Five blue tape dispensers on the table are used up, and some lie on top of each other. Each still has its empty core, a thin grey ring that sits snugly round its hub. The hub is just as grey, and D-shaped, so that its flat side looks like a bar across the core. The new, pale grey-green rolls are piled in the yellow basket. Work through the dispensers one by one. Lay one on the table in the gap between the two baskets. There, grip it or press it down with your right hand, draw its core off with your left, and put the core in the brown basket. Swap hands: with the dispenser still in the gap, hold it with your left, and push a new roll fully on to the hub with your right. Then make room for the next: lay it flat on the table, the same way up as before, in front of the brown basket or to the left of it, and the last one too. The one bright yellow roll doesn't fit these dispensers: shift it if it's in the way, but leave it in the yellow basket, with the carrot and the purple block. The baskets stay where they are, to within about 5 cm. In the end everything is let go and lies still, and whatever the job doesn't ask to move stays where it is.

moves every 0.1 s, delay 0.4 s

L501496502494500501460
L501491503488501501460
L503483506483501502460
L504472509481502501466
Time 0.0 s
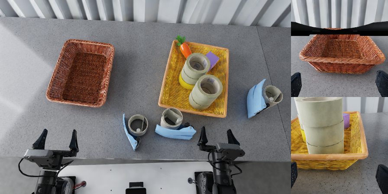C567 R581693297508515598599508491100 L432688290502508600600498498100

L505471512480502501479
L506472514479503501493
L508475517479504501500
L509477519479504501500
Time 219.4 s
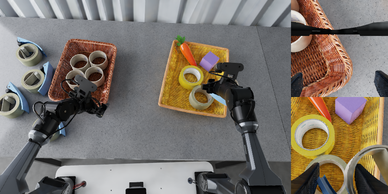C567 R576678340501578563600499500044 L463690324531580552584502446096

R446485508503479505490 L524479510502513492500
R445486508503479505490 L524478510502513492500
R445488508502479505490 L524477509502513492500
R445490508502479505490 L523476508502514492500
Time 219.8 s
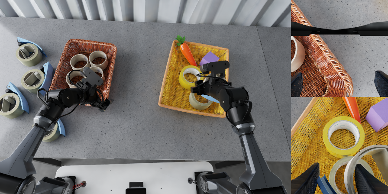C567 R564675338489577563598499519044 L467690330537581546576503435096

R444490507501479506490 L523475508502514491500
R443490507501479506490 L523475507503514490500
R443490506501479507490 L524474506503514490500
R442490506501479507490 L523473506503514490500
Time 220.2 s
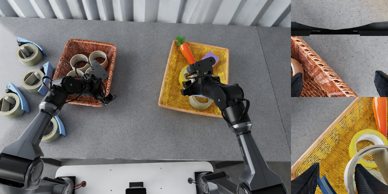C567 R548670337473576559590498544044 L472691337544581539564502423096

R442490505501479507490 L523471505502514490500
R441490504501478507490 L522470503502512489500
R440490502500477508490 L521468500502511489500
R447492502500481508490 L519467495502509489500
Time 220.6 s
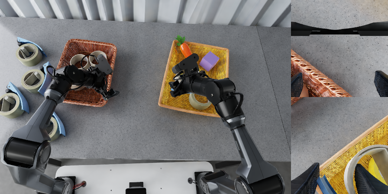C567 R534667336459576551577499564044 L475693344549581532551502414096

R454494501499484508490 L517465492502507489500
R452496501499482508490 L515463489502504489500
R450498500499480508490 L514462488502503489500
R455497499499484509490 L514462487502502489500
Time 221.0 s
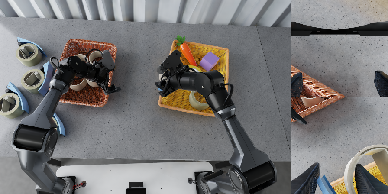C567 R520666335448575540560499580044 L477695349553581526541502409096

R461498498498486509490 L514462487502502489500
R464498498498487509490 L514462487502502489500
R466500498498487509490 L514463487502502489500
R468501497498489509490 L512467489502501490500
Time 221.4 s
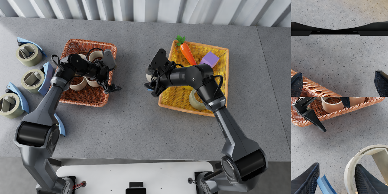C567 R510667335441576530544499590044 L477695350554581524539501408096

R470501497498491509490 L510475492502500492500
R472499497498492509490 L507486495501500495500
R474497497498493509490 L505493496500500496500
R475496497498493509490 L505495496500500497500
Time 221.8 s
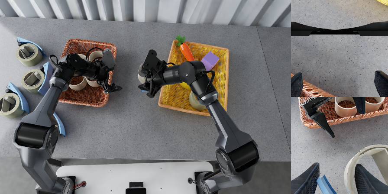C567 R505670334438576522533500594044 L479690348558578524538500408096

R475495497497493509490 L505495496499500497500
R475495496497493510490 L505495497499499496500
R477493496497495510490 L504496498500499497500
R479491496497497509490 L502497498
